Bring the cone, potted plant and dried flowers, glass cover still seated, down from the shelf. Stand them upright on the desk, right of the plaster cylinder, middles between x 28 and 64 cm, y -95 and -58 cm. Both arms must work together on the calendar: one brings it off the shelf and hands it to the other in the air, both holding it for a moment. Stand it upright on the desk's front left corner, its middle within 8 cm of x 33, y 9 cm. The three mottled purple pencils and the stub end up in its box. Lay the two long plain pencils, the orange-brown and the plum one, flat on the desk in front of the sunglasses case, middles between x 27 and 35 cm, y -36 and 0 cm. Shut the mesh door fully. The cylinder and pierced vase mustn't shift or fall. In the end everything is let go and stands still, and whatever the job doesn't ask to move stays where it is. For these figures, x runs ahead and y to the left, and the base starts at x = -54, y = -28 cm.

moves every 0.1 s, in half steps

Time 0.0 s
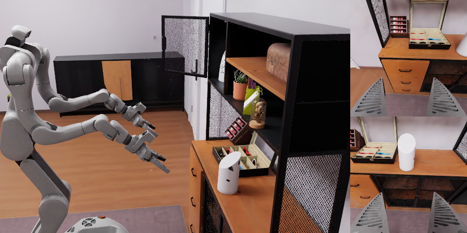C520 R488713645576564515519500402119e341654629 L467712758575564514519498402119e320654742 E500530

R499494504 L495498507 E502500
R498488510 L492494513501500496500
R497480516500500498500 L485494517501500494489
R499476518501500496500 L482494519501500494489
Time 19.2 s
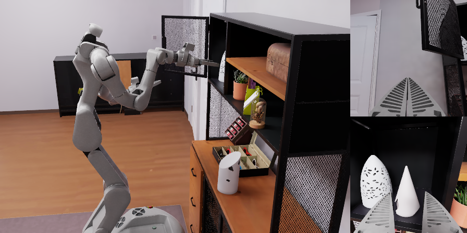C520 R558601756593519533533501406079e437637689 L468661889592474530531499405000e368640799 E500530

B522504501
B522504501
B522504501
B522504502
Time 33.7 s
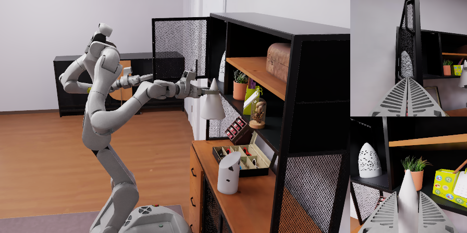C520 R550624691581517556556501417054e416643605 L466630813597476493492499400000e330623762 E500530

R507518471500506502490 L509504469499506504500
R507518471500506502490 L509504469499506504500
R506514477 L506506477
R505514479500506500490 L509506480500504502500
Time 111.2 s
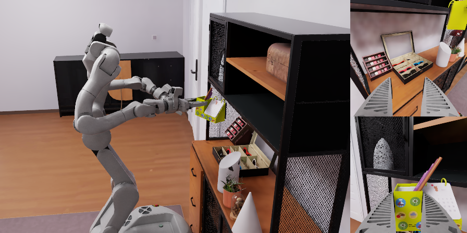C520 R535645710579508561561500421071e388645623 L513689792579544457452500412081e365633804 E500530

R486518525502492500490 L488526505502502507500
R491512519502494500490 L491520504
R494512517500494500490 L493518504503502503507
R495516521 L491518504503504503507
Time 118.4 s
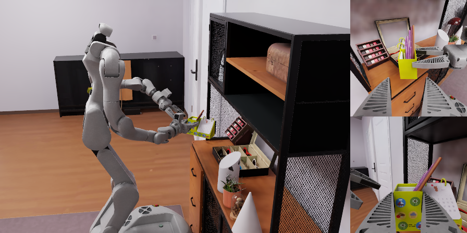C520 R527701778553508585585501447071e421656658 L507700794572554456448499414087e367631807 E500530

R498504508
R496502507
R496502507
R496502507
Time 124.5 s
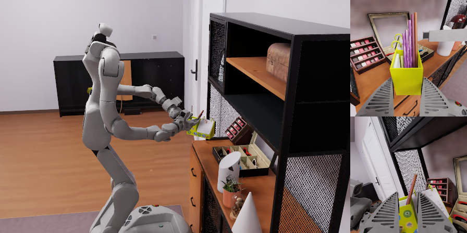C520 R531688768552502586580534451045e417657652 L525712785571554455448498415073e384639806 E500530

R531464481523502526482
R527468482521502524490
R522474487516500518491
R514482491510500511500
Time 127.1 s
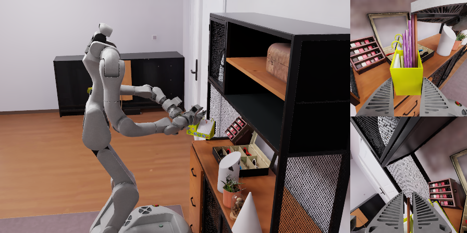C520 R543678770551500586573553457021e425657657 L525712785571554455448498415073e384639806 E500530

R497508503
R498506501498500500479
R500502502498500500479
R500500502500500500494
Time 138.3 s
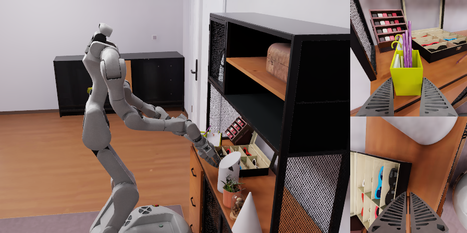C520 R563750710554582520423557471006e438650676 L538747804583551477474500403073e411645798 E500530

R504526501
R503526503e515502487
R504526501e514504483
R507520489
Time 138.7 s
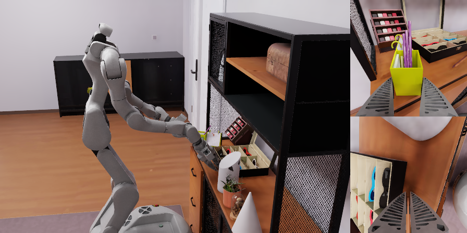C520 R563755710553582519423557472006e440650675 L538747804583551477474500403073e411645798 E500530

R505512495
R503504503
R503500503
R503498503500500500514 L499502498500500502516
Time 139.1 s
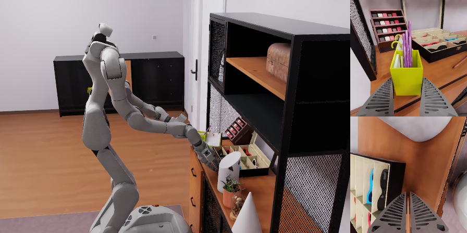C520 R563756709554582519423557472007e441650675 L538747804583552477474500403073e411645798 E500530

R503498503500500500510 L499502498500500502516
R501498502500500500509 L498502500500500500515
hold
hold
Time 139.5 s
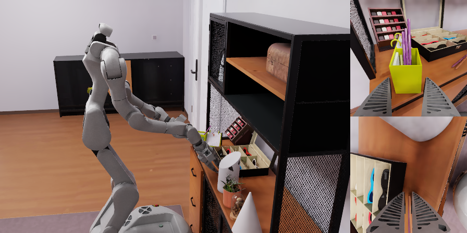C520 R563756710554582519423557472015e441650675 L537747804582552477474499404086e411645798 E500530

L504496501
L502498500
R496492499 L497492503
R492484498 L491488504
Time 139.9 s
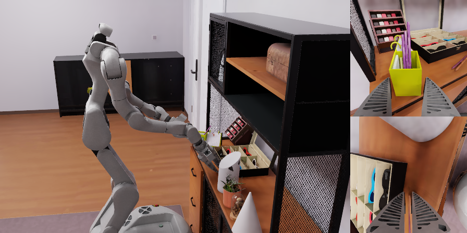C520 R563755710554582519423557472015e440650674 L538746803583552477473500404086e408645798 E500530

R478452490497492495505 L459458517499498498496
R464426485492482490505e426530449 L432428525499494496500
R471448483491480487508e442524449 L436448519500494498489
R483482484494484490507 L453482507498496500491
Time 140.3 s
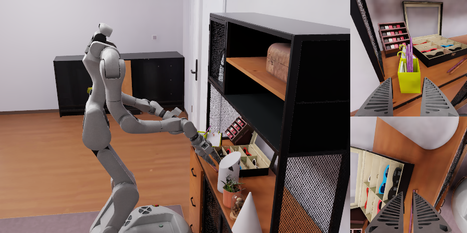C520 R559743708557579522430561463023e431654668 L530734807585549479476501403076e391646798 E500530

R490494491494486492500 L473486510499494498500
R495490495494484492500 L479480511499494496500
R497492495494486492500 L481484510
R498492493494486492507 L483484510499494498491
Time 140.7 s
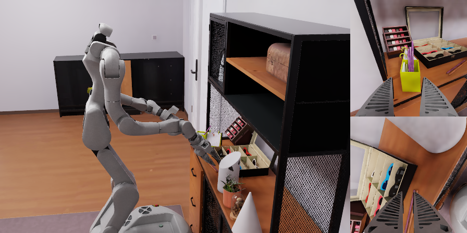C520 R559741708559577524436563455026e429655663 L527730809587547482479501402072e385645797 E500530

R495492495494486492507 L483480512499494496491
R498490493494486492500 L481482510499494496500
R497492495494486492500 L483482510499494496500
R497492495494486492500 L486482509499494496500
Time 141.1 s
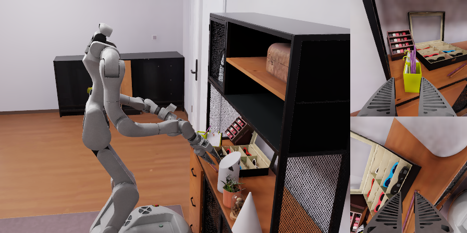C520 R558739707560575527444564447031e428656658 L524726811588544485482502402065e380645796 E500530

R497496495495492495500 L490492506
R498490493492484490506 L488486507499496498495
R496480493490472483506 L485476513497494495496
R495482488489474485510 L486484509499494496500
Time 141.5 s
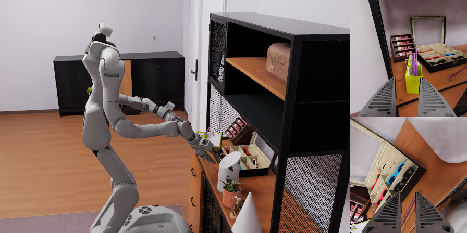C520 R558736707562571532456566438037e427657652 L522722812590542487485501401061e376645795 E500530

R494492490490482489508 L491498504
R495494495494484492505 L495498503
R495494495494486492500 L497498505
R498492493494486492500 L497498505
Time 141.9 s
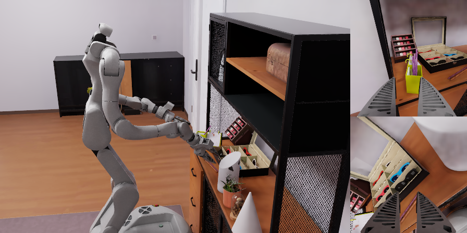C520 R558734706563569535467565432043e427657647 L521722812590541487485502401061e375645794 E500530

R497494497495490495500 L497500503
R497496495495490495505e496500491 L497500503
R494494499496488493505 L499500504
R496492493496488493500 L499500506
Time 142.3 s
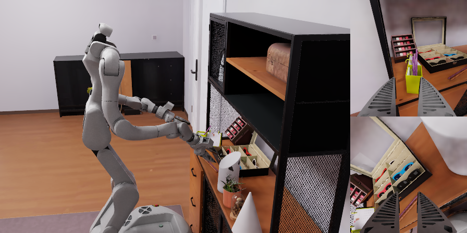C520 R558732706563567539475565428047e427657644 L521721812590541487485502401061e375645794 E500530

R498492491494488492500 L499500504
R498494491493490494500
R497496495495490495500
R496496499495488495500
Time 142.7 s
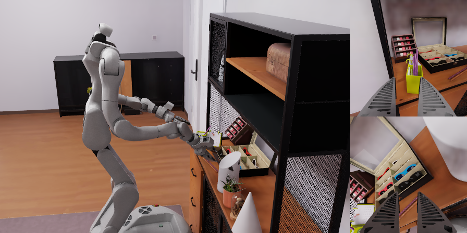C520 R558730705563566541482564425047e427657641 L521721813590541488486502401061e375645794 E500530

R495498497497492497500
hold
hold
hold
hold
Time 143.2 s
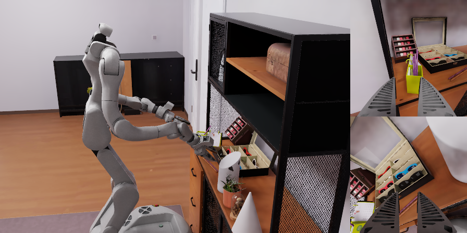C520 R557730706563566542484563424047e427657639 L521721813590541488486502401061e375645794 E500530

hold
hold
hold
hold
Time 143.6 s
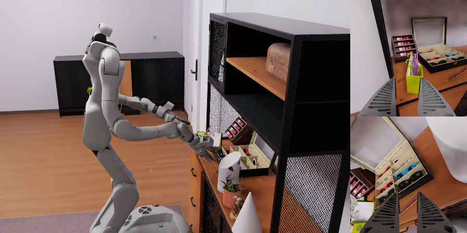C520 R557730705563566542485563424047e427657639 L521721813590541488486502401061e375645794 E500530

hold
hold
hold
hold
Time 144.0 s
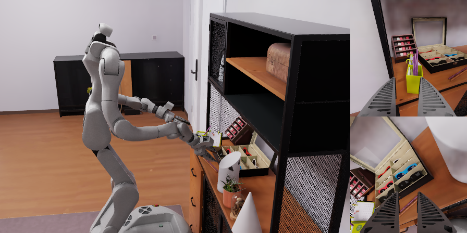C520 R557730705563566542485563424047e427657639 L521721813590541488486502401061e375645794 E500530

hold
hold
hold
hold
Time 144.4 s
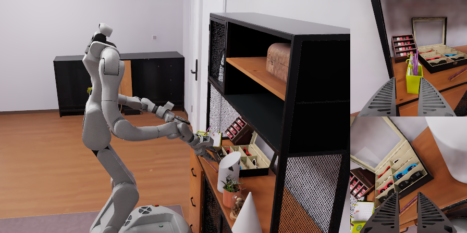C520 R557730705563566542485563424047e427657639 L521721813590541488486502401061e375645794 E500530

done
